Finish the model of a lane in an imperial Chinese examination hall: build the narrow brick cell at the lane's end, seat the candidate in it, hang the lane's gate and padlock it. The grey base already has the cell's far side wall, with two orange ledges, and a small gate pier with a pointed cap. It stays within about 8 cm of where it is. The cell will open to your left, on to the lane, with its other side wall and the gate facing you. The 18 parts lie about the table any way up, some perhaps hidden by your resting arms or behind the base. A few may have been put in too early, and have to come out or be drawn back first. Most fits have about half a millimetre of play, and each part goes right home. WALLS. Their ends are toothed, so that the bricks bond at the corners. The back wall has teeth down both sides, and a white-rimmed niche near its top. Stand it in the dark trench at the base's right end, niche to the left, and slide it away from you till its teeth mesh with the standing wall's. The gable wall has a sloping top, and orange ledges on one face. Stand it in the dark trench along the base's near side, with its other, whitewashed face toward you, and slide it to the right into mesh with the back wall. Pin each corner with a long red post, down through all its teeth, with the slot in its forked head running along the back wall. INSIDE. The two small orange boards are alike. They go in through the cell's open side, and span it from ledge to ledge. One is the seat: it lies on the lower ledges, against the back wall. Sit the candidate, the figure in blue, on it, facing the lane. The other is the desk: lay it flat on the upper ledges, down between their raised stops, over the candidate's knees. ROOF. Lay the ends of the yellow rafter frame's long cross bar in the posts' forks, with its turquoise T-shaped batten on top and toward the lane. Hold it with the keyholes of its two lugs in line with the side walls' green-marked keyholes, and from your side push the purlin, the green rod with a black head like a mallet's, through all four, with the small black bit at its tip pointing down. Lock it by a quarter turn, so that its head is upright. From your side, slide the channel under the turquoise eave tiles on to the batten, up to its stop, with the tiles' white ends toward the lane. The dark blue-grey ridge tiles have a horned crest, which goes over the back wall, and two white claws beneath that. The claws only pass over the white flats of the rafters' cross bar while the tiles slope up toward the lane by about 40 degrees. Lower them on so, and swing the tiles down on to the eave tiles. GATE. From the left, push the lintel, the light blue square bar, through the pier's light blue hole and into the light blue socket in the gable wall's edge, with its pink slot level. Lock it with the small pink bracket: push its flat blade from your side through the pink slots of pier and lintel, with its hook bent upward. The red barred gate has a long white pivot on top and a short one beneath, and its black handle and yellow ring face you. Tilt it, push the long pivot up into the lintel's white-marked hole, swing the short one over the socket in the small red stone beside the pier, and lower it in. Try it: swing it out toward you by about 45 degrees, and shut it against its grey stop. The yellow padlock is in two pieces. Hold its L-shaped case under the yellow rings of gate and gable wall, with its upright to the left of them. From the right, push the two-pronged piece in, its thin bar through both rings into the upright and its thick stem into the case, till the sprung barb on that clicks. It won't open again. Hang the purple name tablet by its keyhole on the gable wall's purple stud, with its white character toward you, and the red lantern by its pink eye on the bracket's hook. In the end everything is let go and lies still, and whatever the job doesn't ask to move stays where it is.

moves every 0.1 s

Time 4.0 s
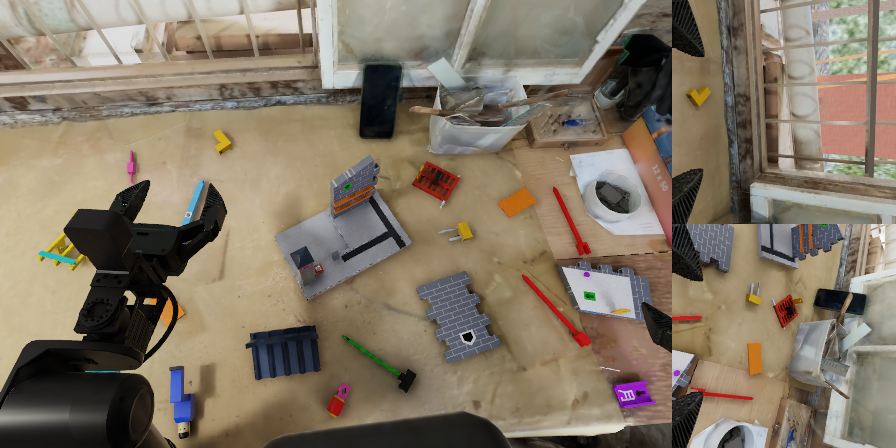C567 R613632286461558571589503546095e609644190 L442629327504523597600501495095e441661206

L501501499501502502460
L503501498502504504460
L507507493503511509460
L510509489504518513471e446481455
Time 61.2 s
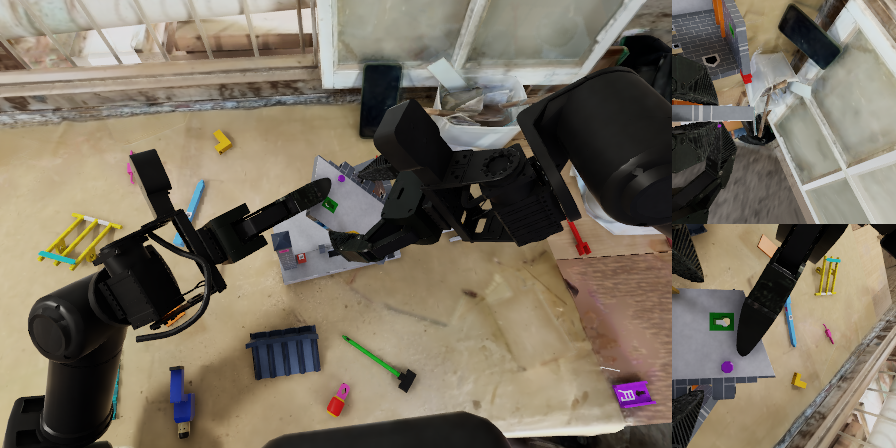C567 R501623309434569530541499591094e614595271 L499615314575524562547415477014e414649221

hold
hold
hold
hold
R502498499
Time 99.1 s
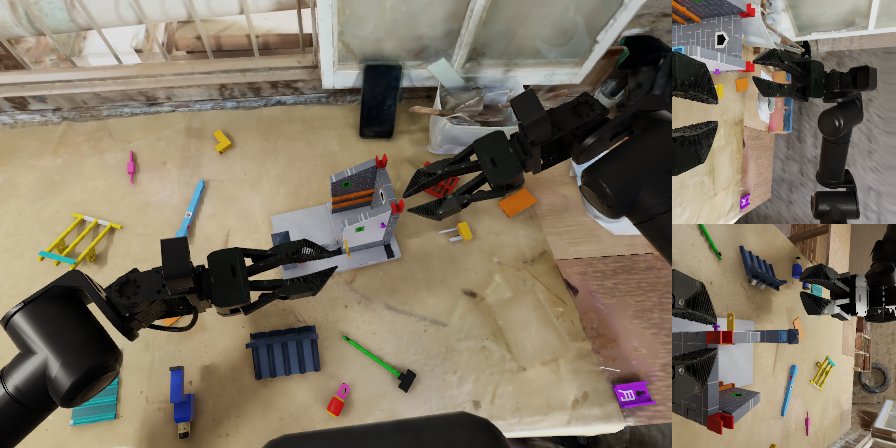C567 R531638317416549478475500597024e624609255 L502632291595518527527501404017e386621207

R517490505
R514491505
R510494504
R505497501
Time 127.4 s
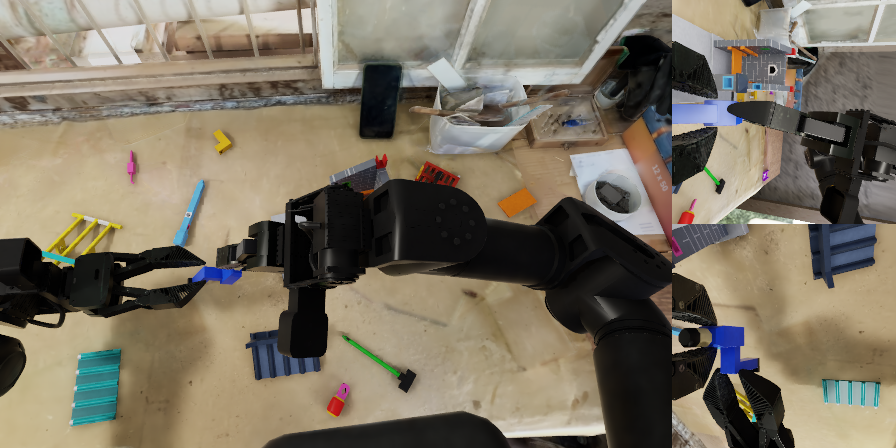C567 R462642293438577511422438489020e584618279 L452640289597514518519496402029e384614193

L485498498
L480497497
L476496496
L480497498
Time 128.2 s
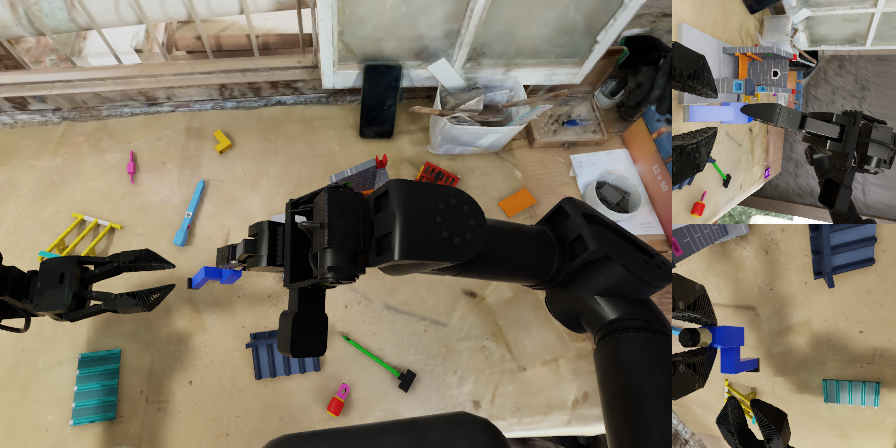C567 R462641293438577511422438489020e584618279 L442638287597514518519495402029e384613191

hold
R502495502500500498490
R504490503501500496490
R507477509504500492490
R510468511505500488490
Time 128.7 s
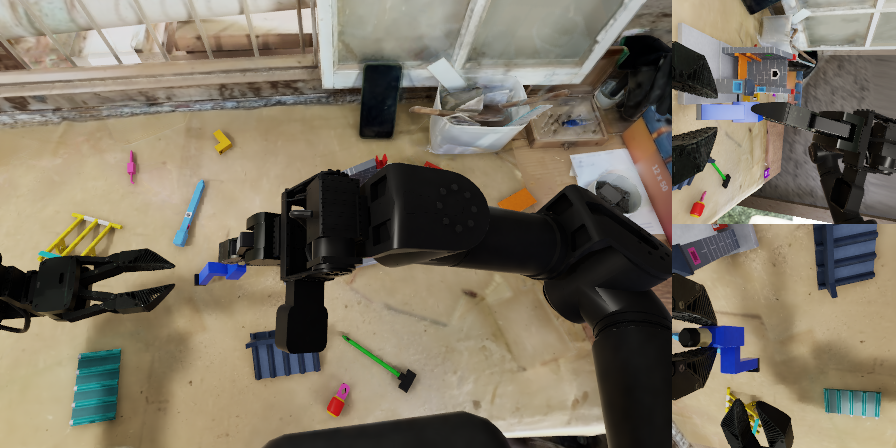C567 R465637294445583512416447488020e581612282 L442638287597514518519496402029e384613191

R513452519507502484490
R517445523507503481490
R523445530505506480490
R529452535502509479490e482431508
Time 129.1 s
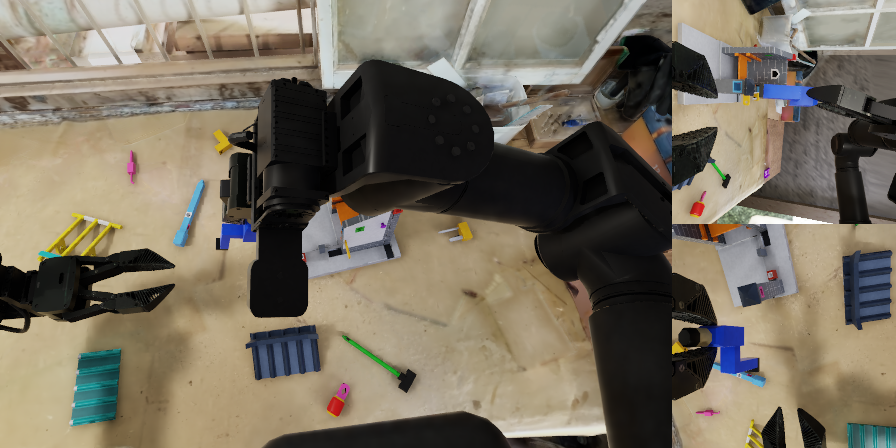C567 R475618304472594519404473491020e572593288 L442638287597514518519496402029e384613191

R533483540502506482490e497449502
R538510545503502483490
R538540537502497486490
R531551529504493489490
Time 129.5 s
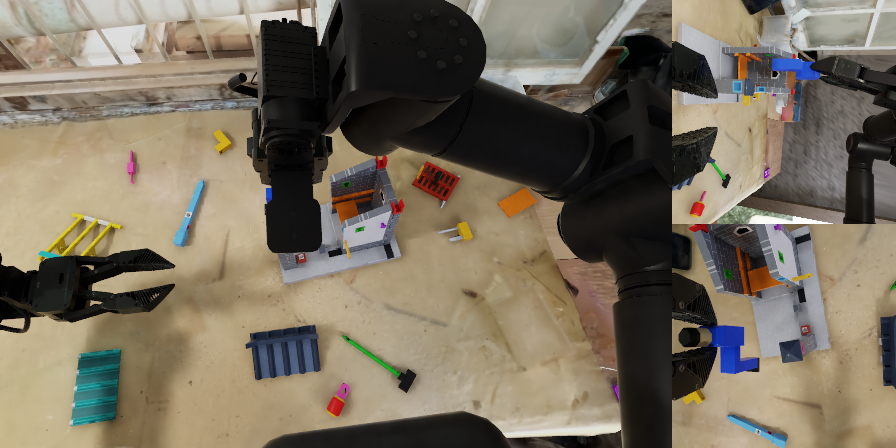C567 R488624319491597524401494489020e573583288 L442638287597514518519496402029e384613191

R526560518503492492490e518509498
R523562511501493495490e519509497
R522553507502495496490
R517548502500496498490
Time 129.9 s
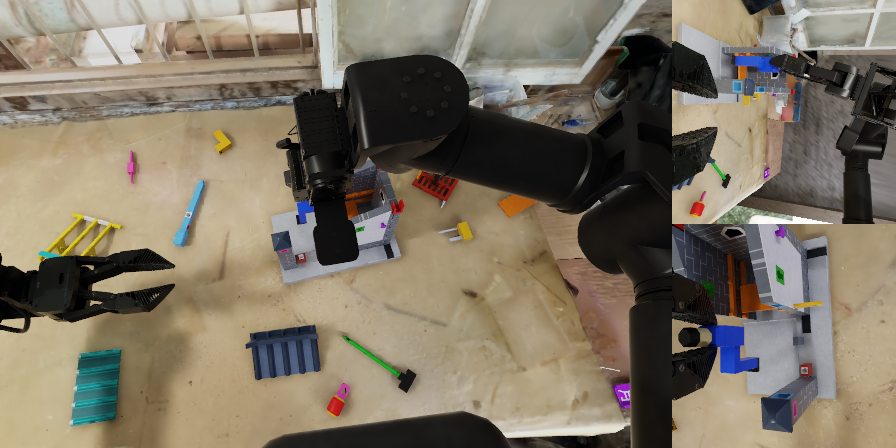C567 R495645324494596527402500480020e580588287 L442638287597514518519496402029e384613191

R512540498499496499490
R511533498
R507522498500498499490
R505516498e505500499
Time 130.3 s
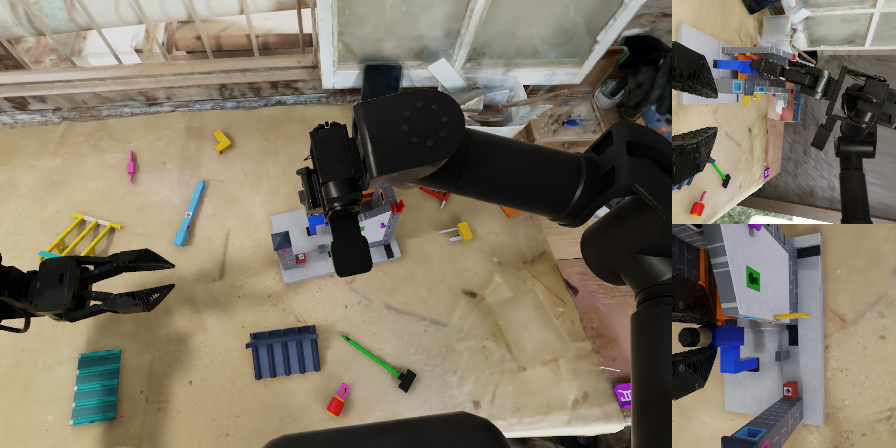C567 R498656324494596527403500476020e583593286 L442638287597514518519496402029e384613191

R503508499e503497500
R503502500
hold
hold
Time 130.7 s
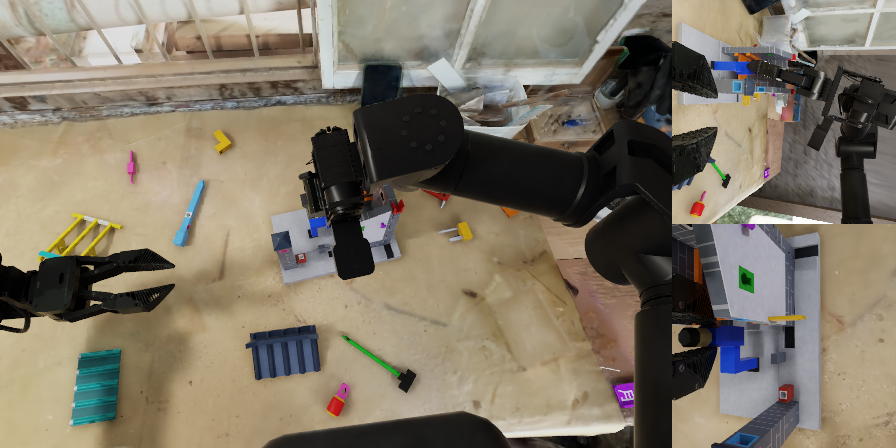C567 R499657324494596527403501476020e583592286 L442638287597514518519496402029e384613191

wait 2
R505501501
R509501502499500501490
R513501503
R515501504
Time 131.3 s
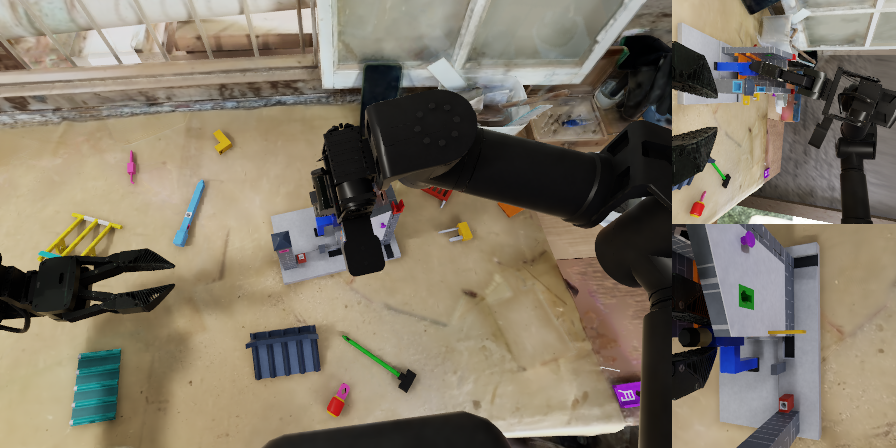C567 R503658325494596526403500476020e586592285 L442638287597514518519496402029e384613191

R515502503
R515502503
R514501503
R513501503
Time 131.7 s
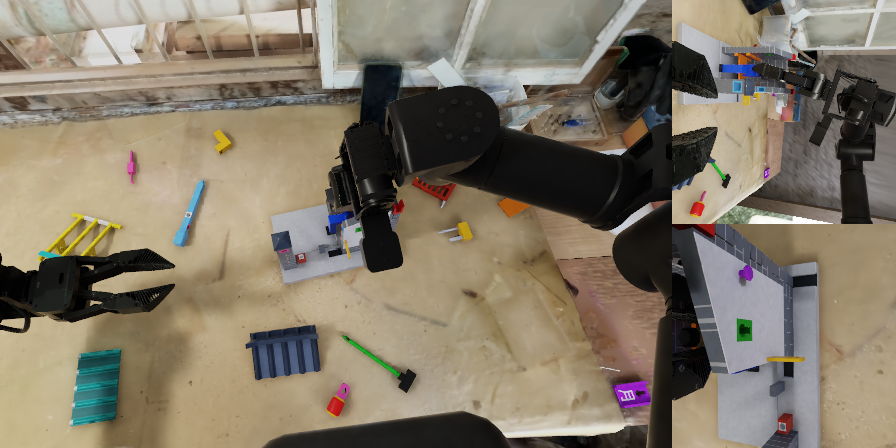C567 R509658326494596526403500476020e591592284 L442638287597514518519496402029e384613191

R508502502
R503503501
R500504500
R500504499
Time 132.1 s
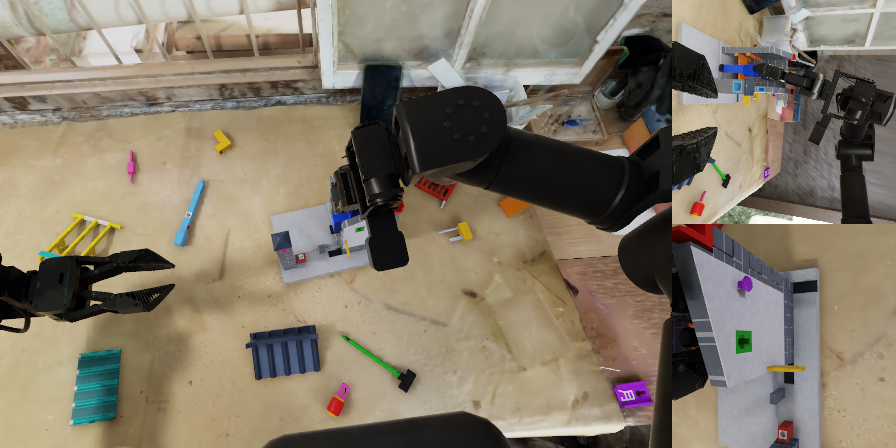C567 R510659327493596526403500476020e592592284 L442638287597514518519496402029e384613191

R500503499
R500502499
hold
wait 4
R500501500500500500514
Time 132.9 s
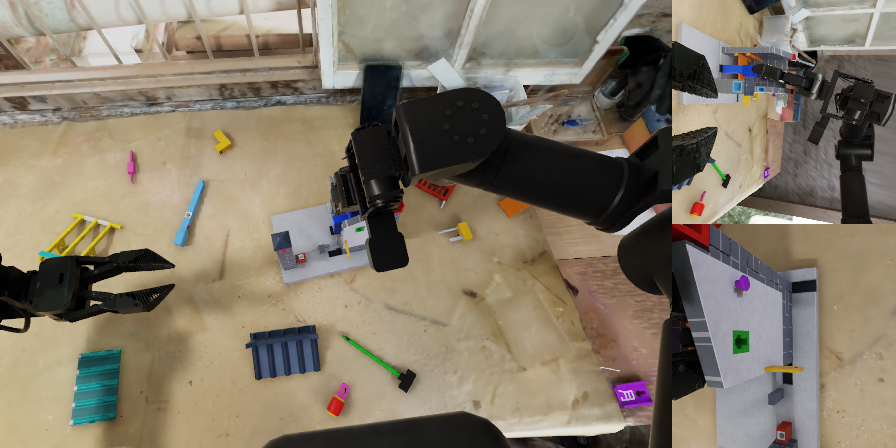C567 R510659327493596526403500476020e592592284 L442638287597514518519496402029e384613191

R500501500500500500512
R500500500500500500510
hold
hold
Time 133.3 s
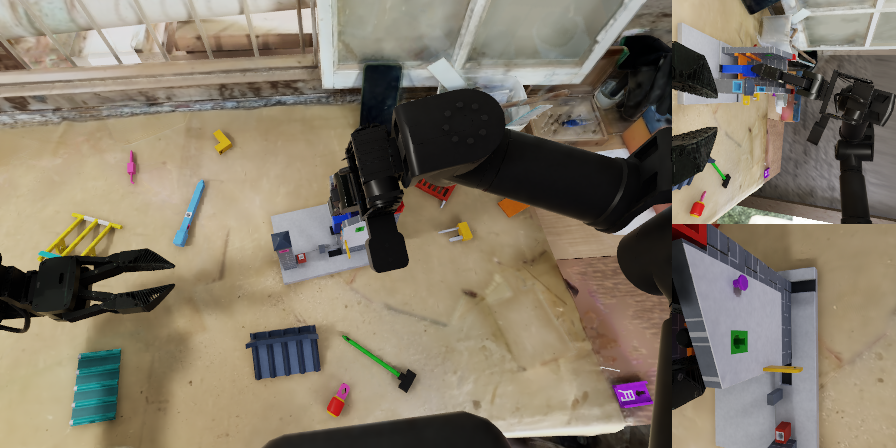C567 R510660326493596526403500476030e592592284 L442638287597514518519496402029e384613191

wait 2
R500496500
R500493499
R501489498
R501487497
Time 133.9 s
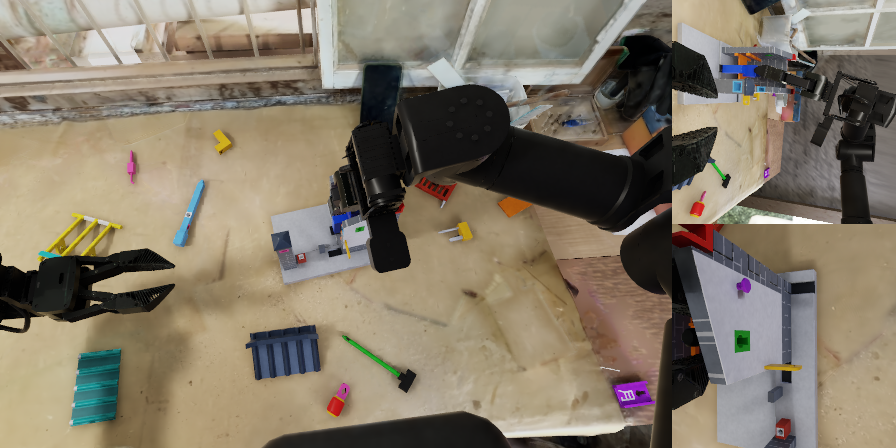C567 R510657325493596526403500476031e592591284 L442638287597514518519496402029e384613191

R501483497
R501480496
R501484497
R501489498
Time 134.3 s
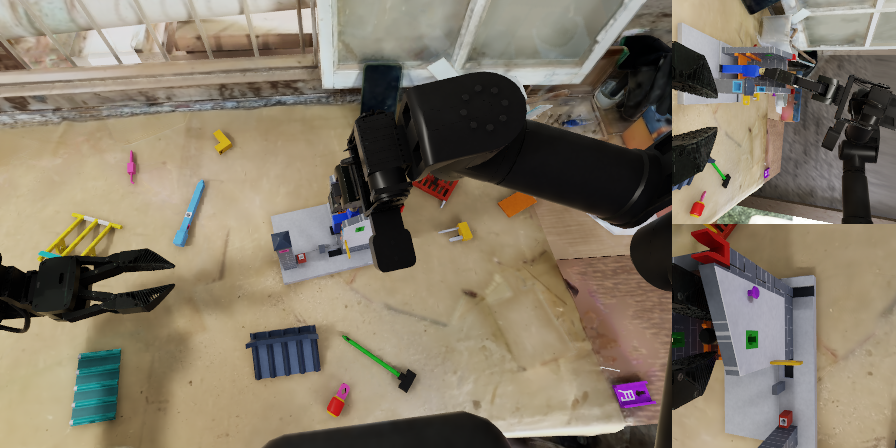C567 R510651324493596526403500476031e593589283 L442638287597514518519496402029e384613191

R501495499
R500497501
hold
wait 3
R500501500 L500497503497499499500
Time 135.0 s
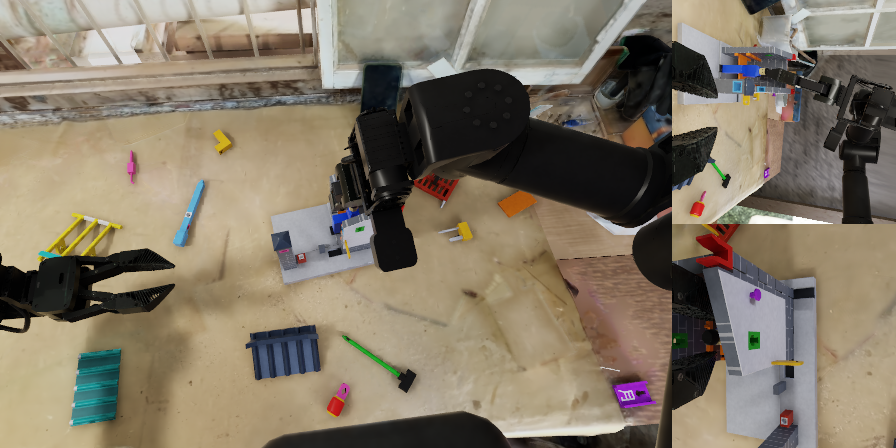C567 R511650324493596526403500476031e594588283 L442638287597514518519495402029e384613191

R499502500 L501494506494498498500
R500494501499499503500 L505487516487496496500
R502487503499498505500 L509482524480493494500
R507478508500499507500 L513481532475489491500
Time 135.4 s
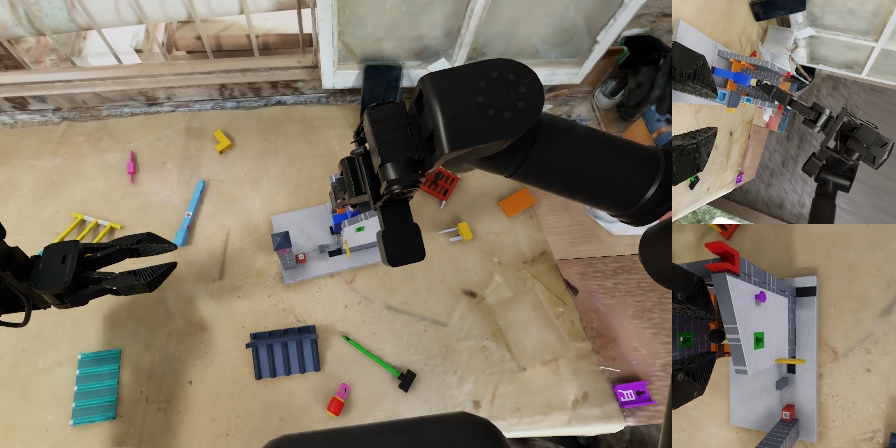C567 R511647324488596525404495474031e596587282 L444632295596509525527470408029e382608195

R509474510499500507500 L515483537473485489500
R518466514499503509500 L515494535476485488500
R525461518499507510500 L514501530482486488500
R527464519500508509500 L513510525486488489472e501504509
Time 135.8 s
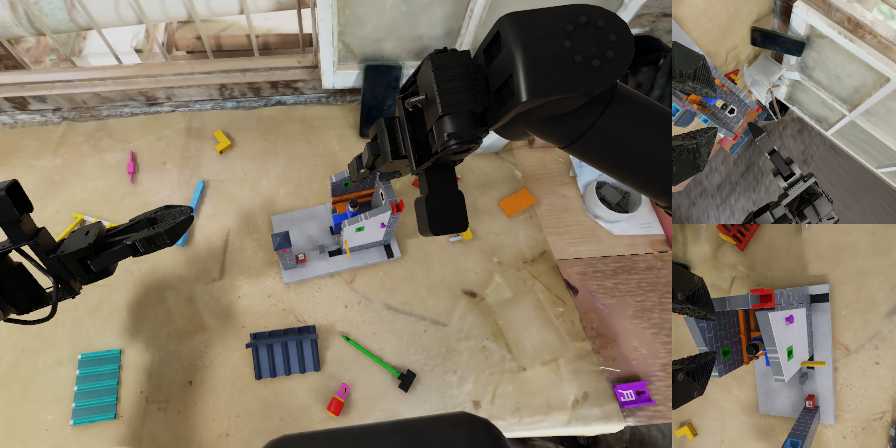C567 R517634329478595523404483479031e603584279 L449630309590502544536439430025e380604200

R523470518501506508500 L514510521490491491472e502509510
R515480512501504505500 L517512522490494491479
R509486508500503504500 L520514523490496491500
R503493503 L532523526486502492500
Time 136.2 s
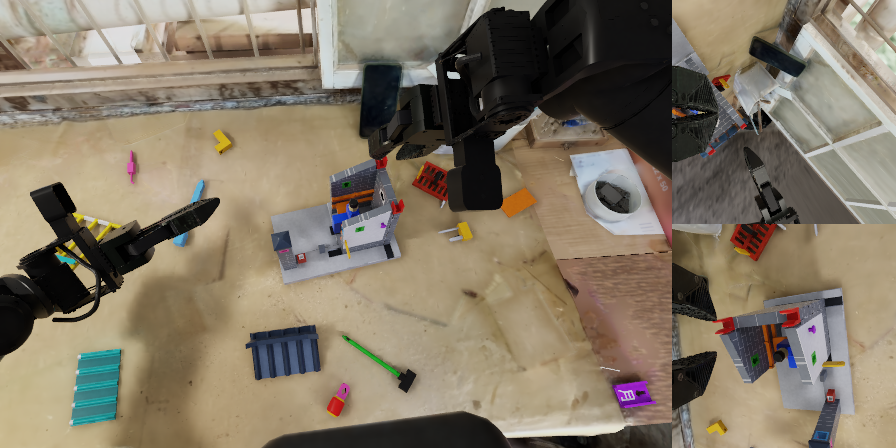C567 R523626333472593525404476483031e607582277 L457638318586499551532423445000e383612207

R502498502 L542527528483507493500
L551528524481513497500
L554530518480517501500
L550530508482517504500
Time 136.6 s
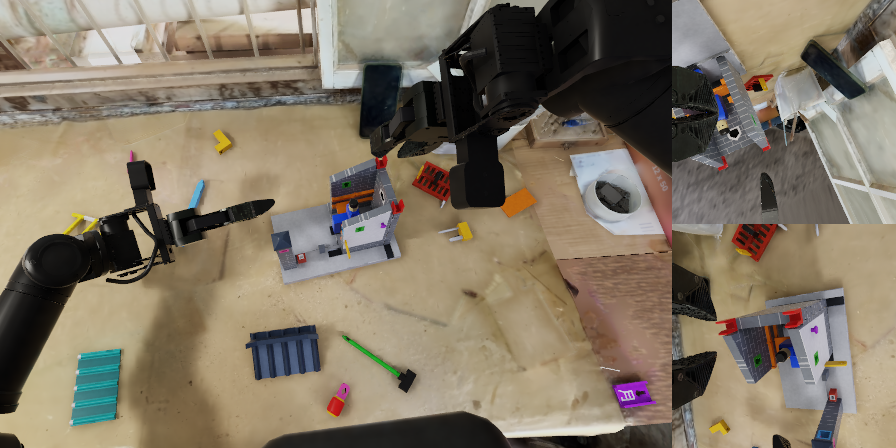C567 R523626334472593525404475484031e607582276 L477652324594510532521409465000e395627228

L546530500484515506500
L534526494488511506500
L526522490491509505500
L514517492494506504500
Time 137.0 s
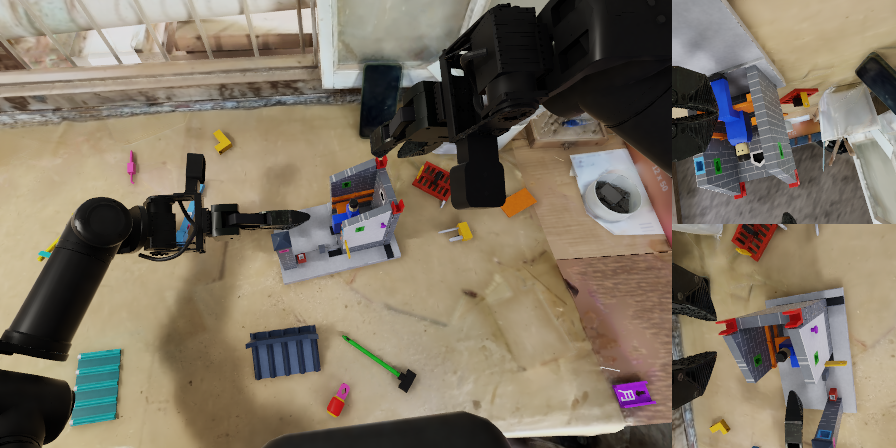C567 R523626334472593525405475484031e607582276 L490662321597520515523405477000e404629243

L509511494497504503500
L503505498
L501502499
hold
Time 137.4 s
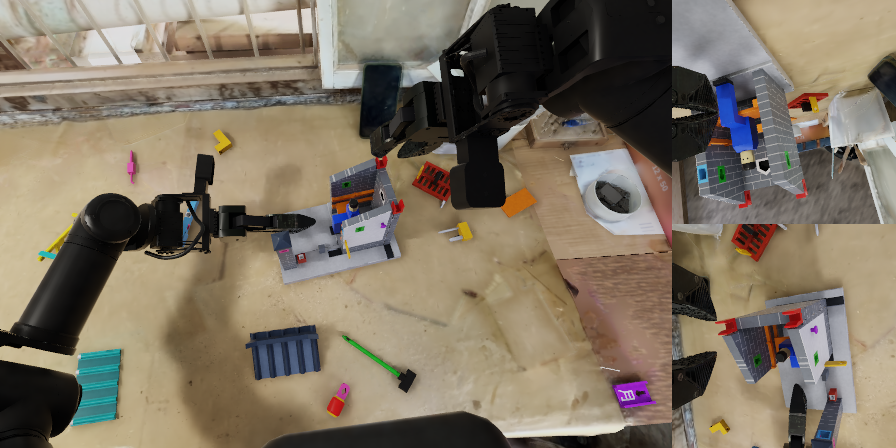C567 R523626334472593525405475484031e607582276 L492664320597522513524406478000e406629245

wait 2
L504502500
L509503501
L514503502
L516504502
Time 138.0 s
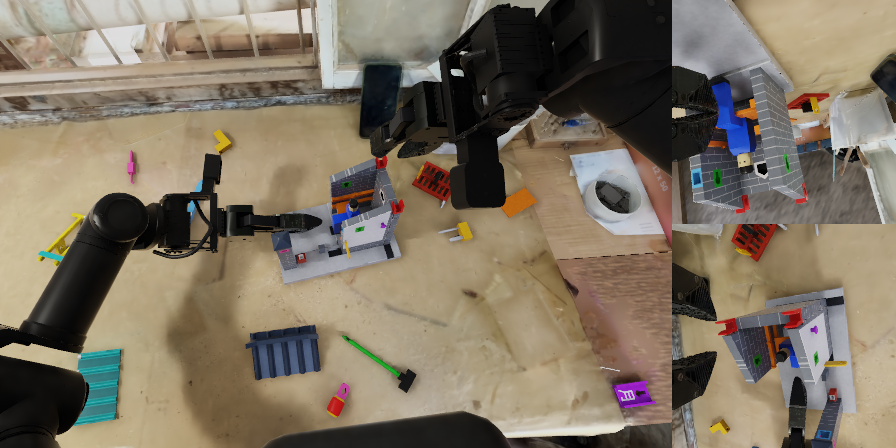C567 R523626334472593525405475484031e607582276 L496665321597522512525406478000e408630246

L513503501
L509502501
L506501502
L507501502
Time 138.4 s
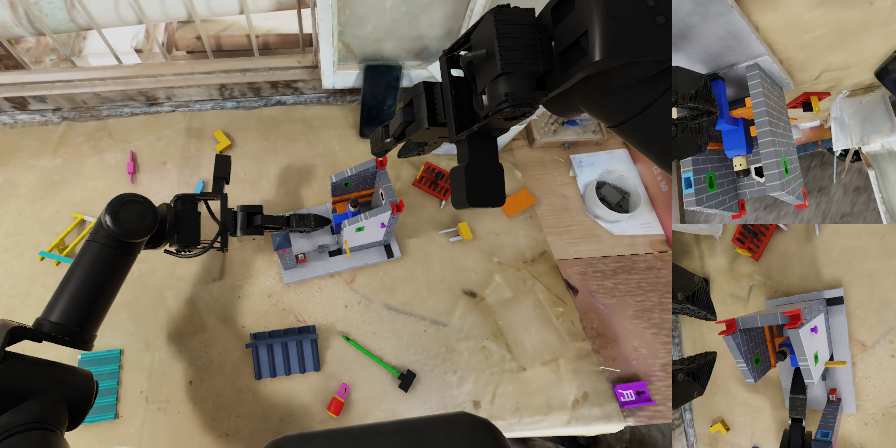C567 R523626334472593525405475484031e607582276 L499666321597522512525406478000e410631246

L508500503
L510500503
L511500503
L511500503
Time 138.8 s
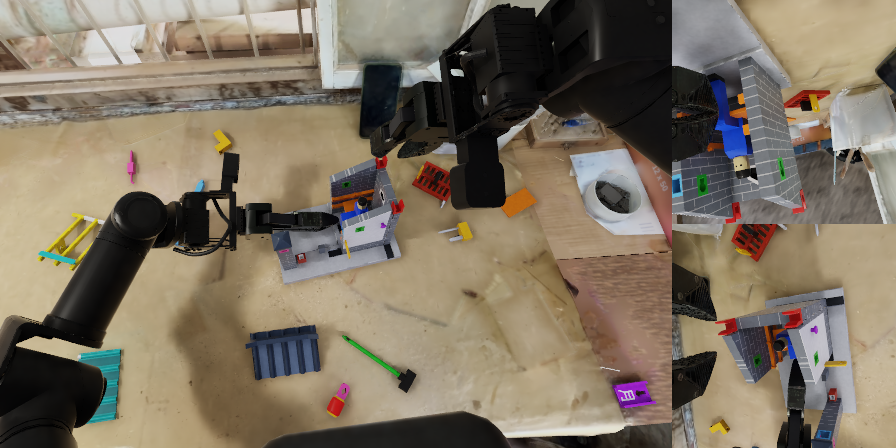C567 R523626334472593525405475484031e607582276 L503666322597522512525406478000e412632248

L511500503
L511500504
L509500503
L507500503
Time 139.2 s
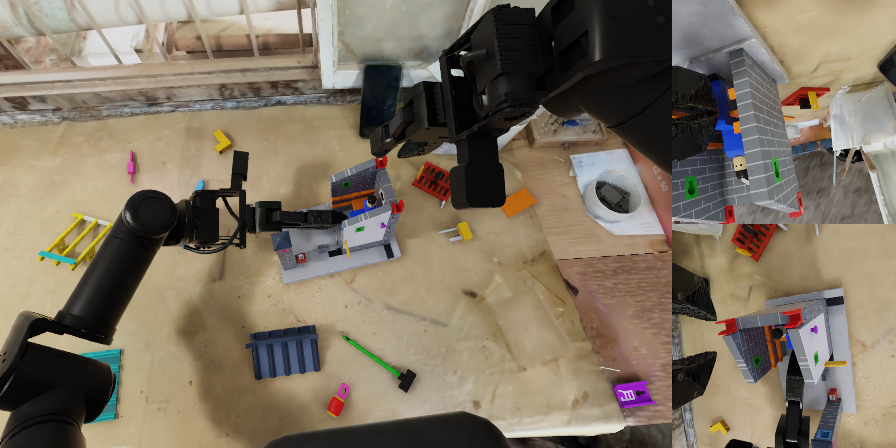C567 R523626334472593525405475484031e607582276 L507666323597522512525406478000e414633249

L506500502
L505500502
L505500502
L506500502
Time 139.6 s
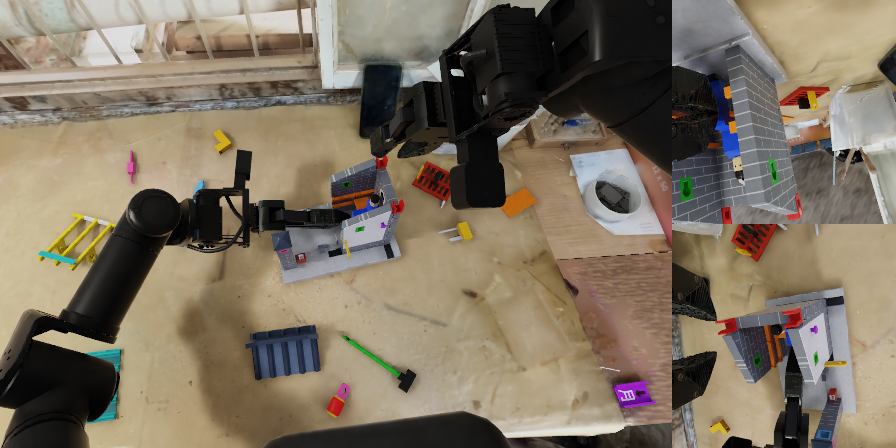C567 R523626334472593525405475484031e607582276 L508666324597522512525406478000e415633250

L503500501
L499500500
L492498499
L485497498
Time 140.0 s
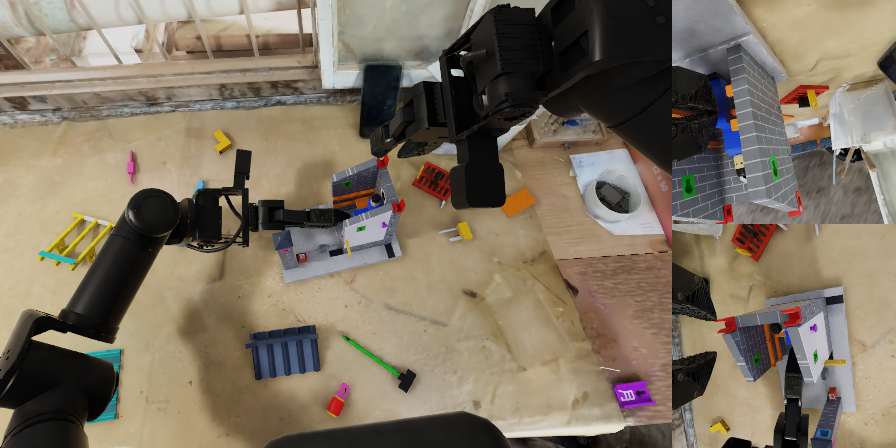C567 R523626334472593525405475484031e607582276 L507665323597522512524406478000e414632249

L479497498
L477495499
L481496499
L487497500
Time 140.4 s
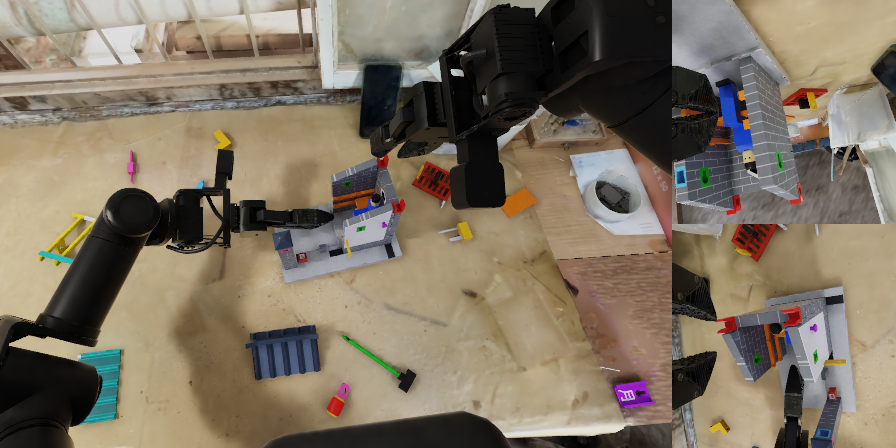C567 R523626334472593525405475484031e607582276 L500664322597522512524406478000e411631248

L494499500
L497499501
L498499501
hold
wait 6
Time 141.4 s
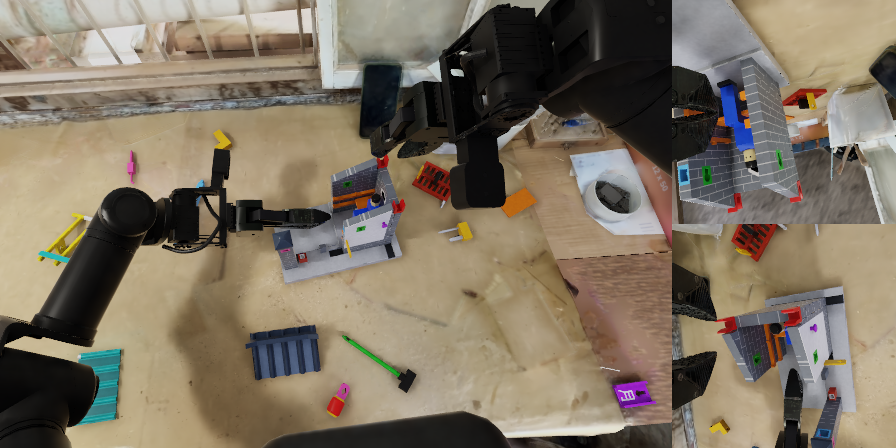C567 R523626334472593525405475484031e607582276 L499664323597522512525406478000e410630248

R502501500499502499526
R504503500498505499526
R510505498497513497520
R517506496495519495507
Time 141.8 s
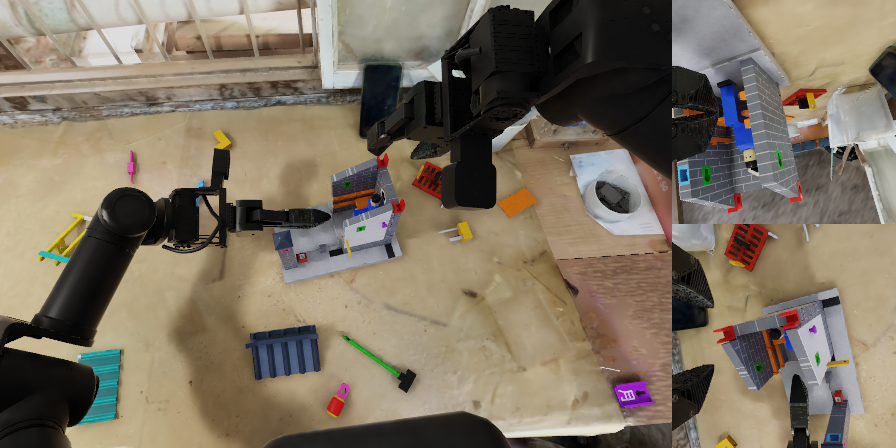C567 R526627334478594525403478498055e608582276 L499664323597522512525406478000e410630247

R524506496494525493500
R528505500494531491500
R530504504496533490500
R530504509497533489500
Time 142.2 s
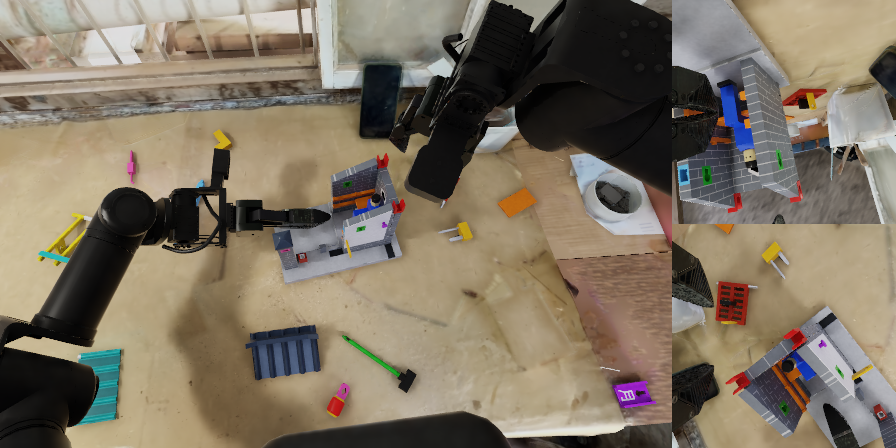C567 R538630335502597523410492543056e609581275 L499664323597522512525406478000e410630247

R535507512499533488500
R540509513501534488500
R549519506503527489500e504492497
R553528499504520491500e515494489
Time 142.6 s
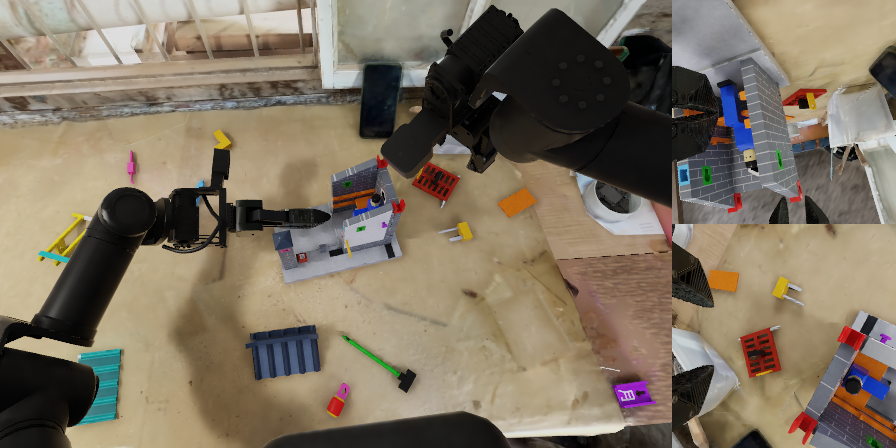C567 R556636339526595519436502576056e608580276 L499664323597522512525406478000e410630247

R558535494505513492500
R554540491504508494500
R550547489503505495500
R547551490503504496500
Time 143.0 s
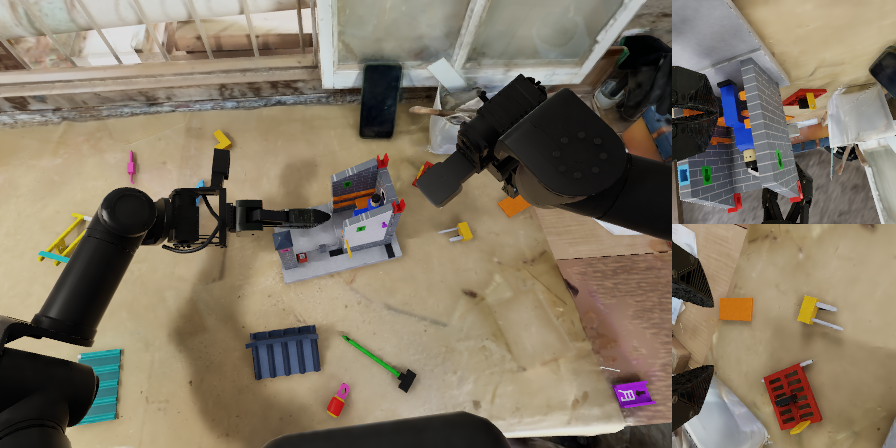C567 R576652338536590524444500583056e617584269 L499664323597522512525406478000e410630247

R541550492502504496500
R536546495501505496500e509511490
R527537497501504497500e504508495
R523529499501503497500
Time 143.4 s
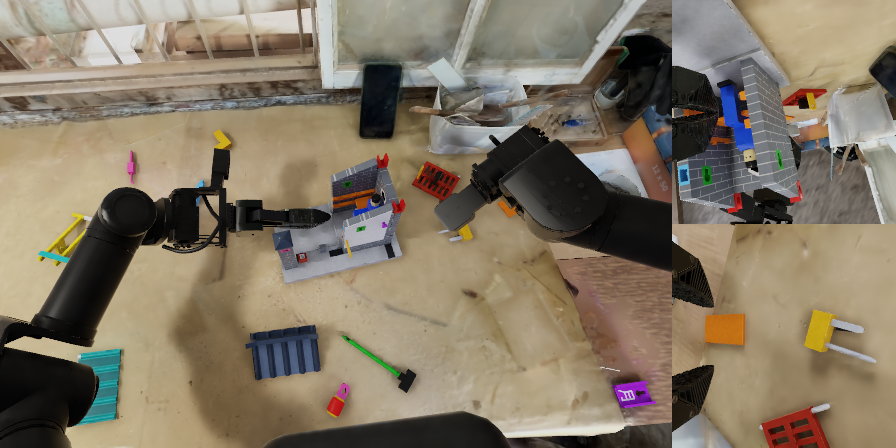C567 R589668337541588525448500585056e621589265 L499664323597522512525406478000e410630247

R515520500
R511514499500502499500
R506505500
R503502499
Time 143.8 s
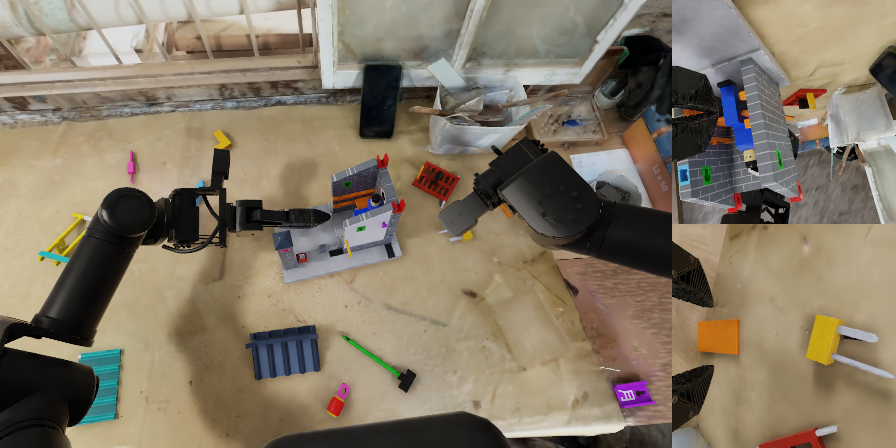C567 R592673336542587524449500586056e622590264 L499664323597522512525406478000e410630247

hold
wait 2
R503505502
R505510504
R508514504
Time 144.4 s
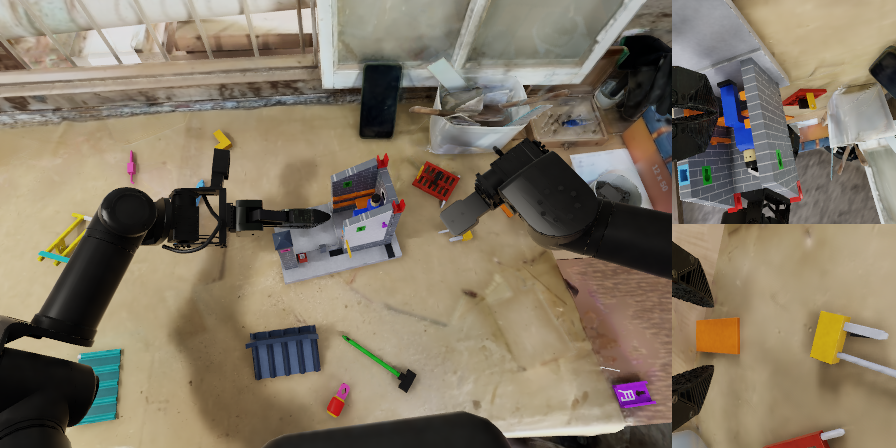C567 R594675338542587525450500586056e622591264 L499664323597522512525406478000e410630247

R507516503500501500500
R506514502
R505512502
R504509502
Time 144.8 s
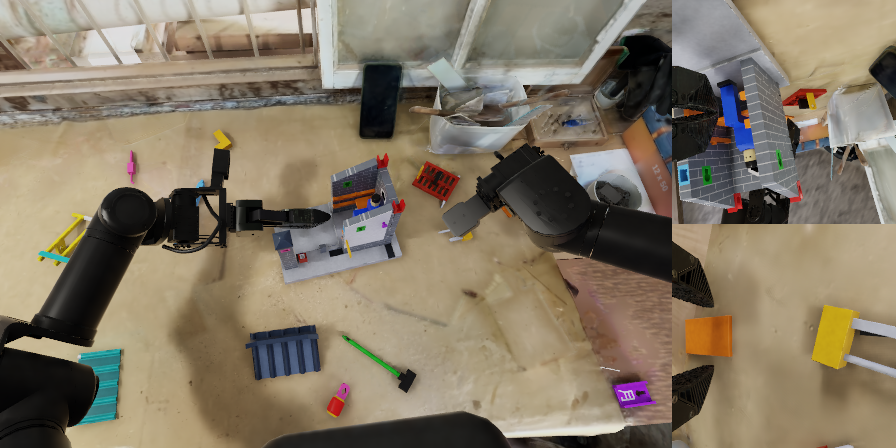C567 R596680339543587525451499587056e621593264 L499664323597522512525406478000e410630247

R503507501
R500504501499500500468
R499502500500500500468
R499501500500500500475
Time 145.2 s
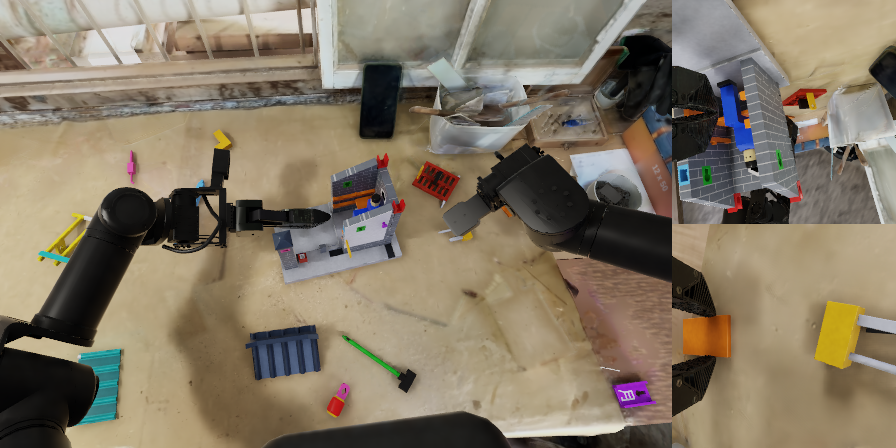C567 R597681340543587525451499587038e621593265 L499664323597522512525406478000e410630247

R499502499499499500488
R499502498499499500487
R499502498499500500487
R499502498
R499502498
R499502499
R499502499
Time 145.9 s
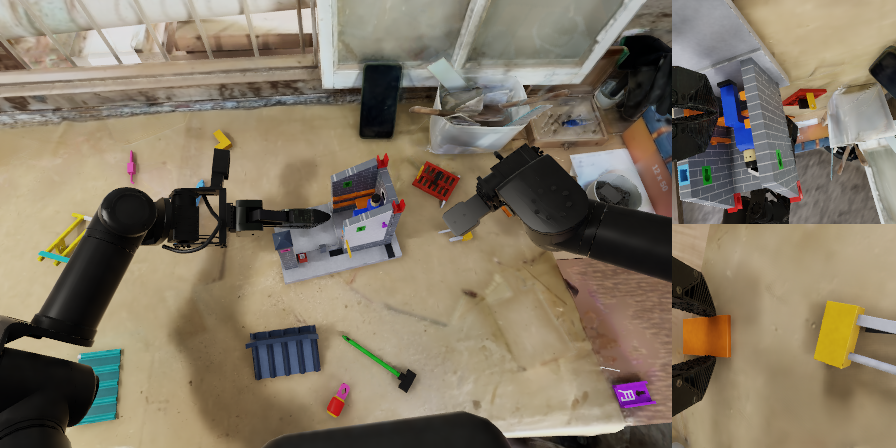C567 R597681340543587525451500587038e621593265 L499664323597522512525406478000e410630247

R499502499
R499502498
R499502498
R499502499
R499502499
R499502499
R499502499
R499502498
R499502498
R499496499 L496498500498499499516
R499491499 L491495501497498499516
R499482500500499500490 L479487502495496497514
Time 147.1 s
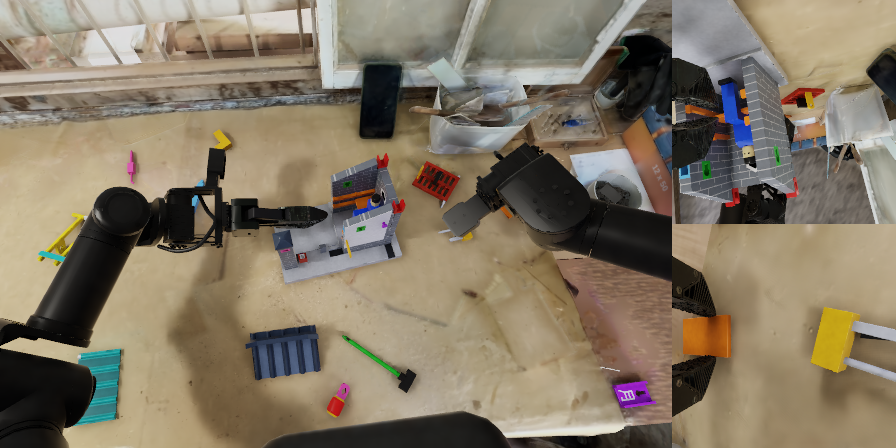C567 R596679339543587523450501587038e621592264 L496661323597521513523404481012e408629246

R499474502501498500490 L471480502493494495506
R491465503502492501490 L465467503493491492500
R483459504502486501490 L464455502495490490500
R470452503503482500490 L468448502501488493500
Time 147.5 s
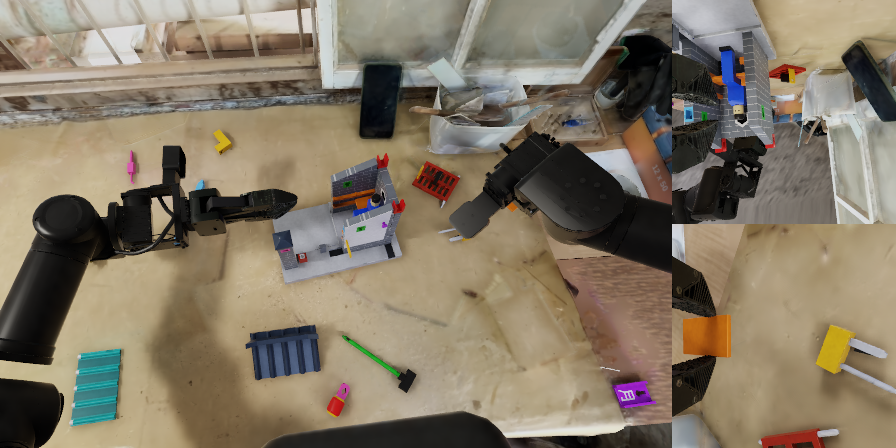C567 R591667338538588529438501579038e624588261 L483645324596510525513401491015e401627239

R460449503504480500490 L474445503507486497500
R451450502505478501490 L485449505507488499500
R449453501506478501490 L491455509505489500500
R445457500506477501490e498494503 L500463511503492497500
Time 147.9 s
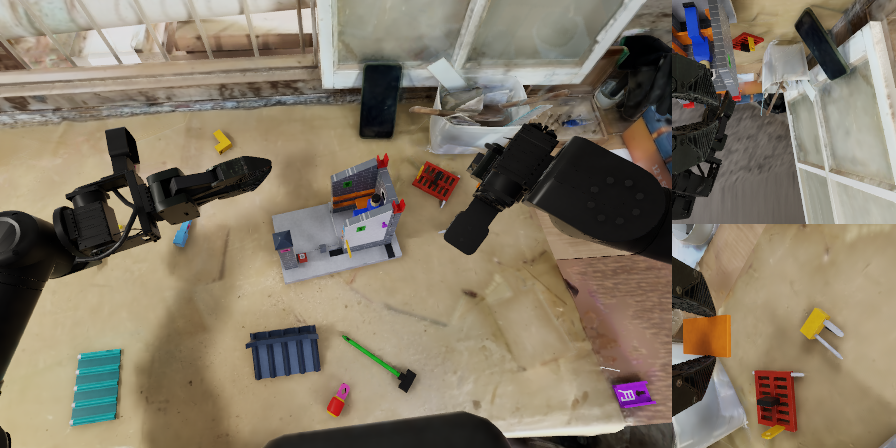C567 R572650337526586544417497556038e625582261 L477624328591505542513402485015e392623228

R442460499506476501490e495495506 L505471510502494494500
R441465498506476501490 L508484508500496495500
R439467498506476501490 L508491505500498496500
R438467499506476500490 L505496502
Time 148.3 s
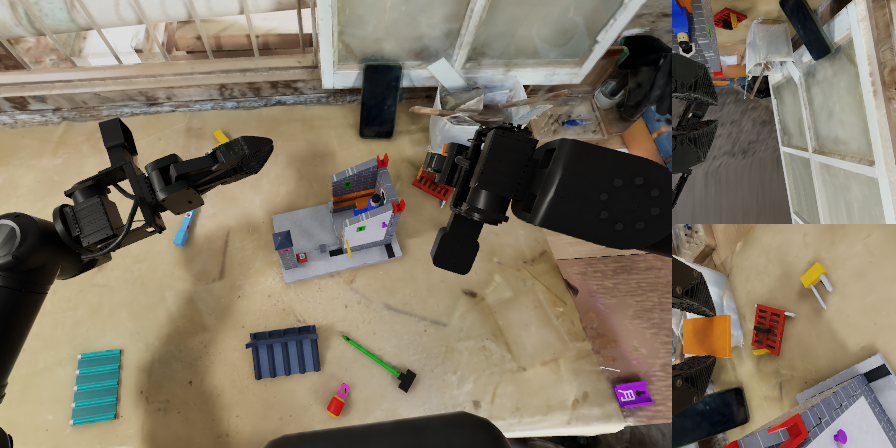C567 R548638335508583555403493524038e621579265 L479617331588499547508402484015e393624228

R437469498506476499490 L502499500
R436471498505477499490e477496522
R436472498505477499490e473498523
R435476498504478499490
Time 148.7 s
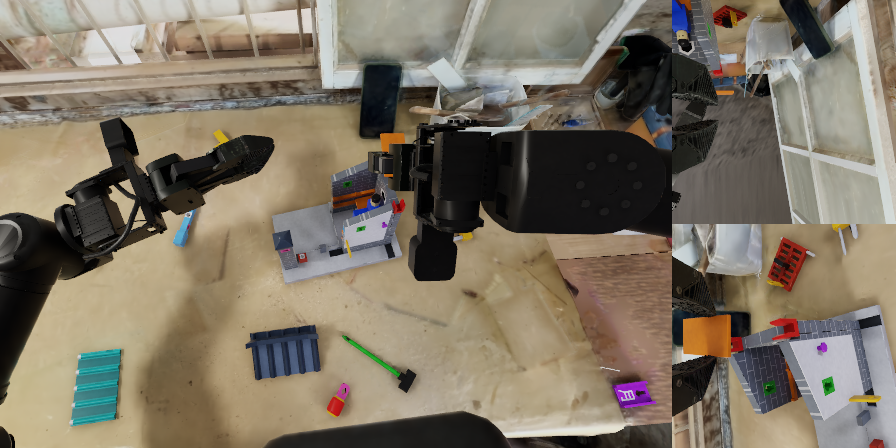C567 R523629333490580559401495490038e611576273 L479617331588499547507402484015e393624228

R436477498504478499490
R441477499505480498490
R447479499505483498490e466494518
R456482500504486498490e471497515
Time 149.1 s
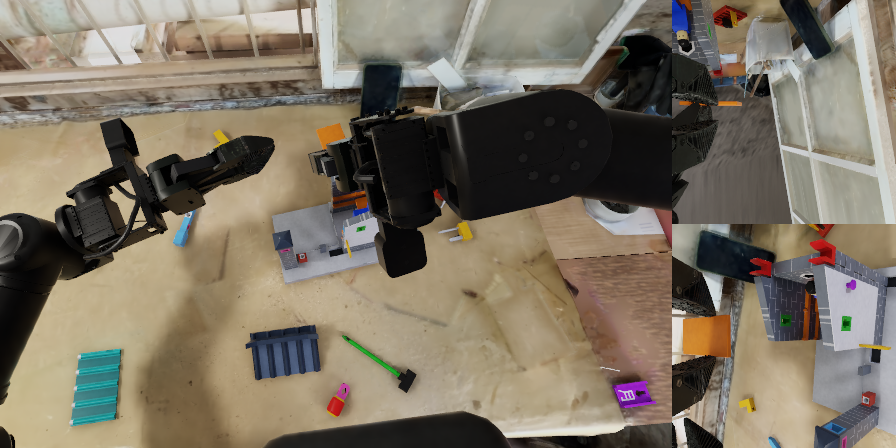C567 R501622332477578558407499464038e599573280 L479617331588499547507402484015e393624228

R464486499503488499490
R477490501502492499490
R485491501502495500490
R493493502
